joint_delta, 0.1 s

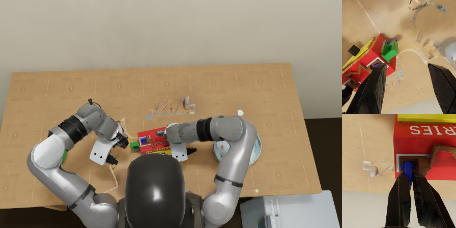R joints -118 -44 118 -20 -17 -2 45, 275 -45 127, 34 6 -94, -19 98 -1, 6. L joints -130 66 -117 -8 27 -66 -33, 232 135 184, 7 -4 -100, 49 87 0, 47. Camera -42 -15 1046, 39 -3 -92, -4 -100 1

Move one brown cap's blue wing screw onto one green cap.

R490486498492513493499494 L500500500500500500500499
